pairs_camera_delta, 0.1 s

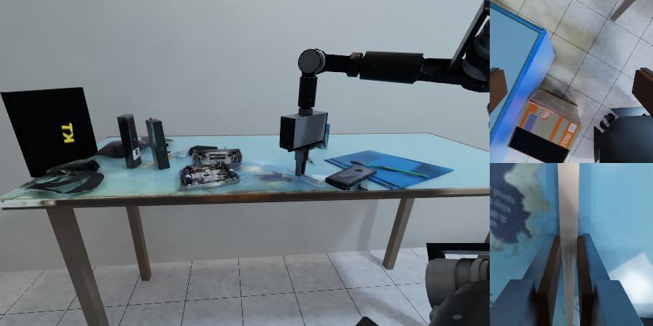R 161 23 677, 0 93 37, 78 -23 58, 9. L -620 39 97, -17 79 59, 83 -21 52, 74. Base. Head -36 22. Camera 291, 0 -93 -37

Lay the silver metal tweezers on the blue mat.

R: position x=+0 y=-11 z=-4 rotation rx=+0.0 ry=+0.0 rz=+0.0 grip=-7 | L: position x=+0 y=+0 z=+0 | head pan=+0.1 tilt=+0.0
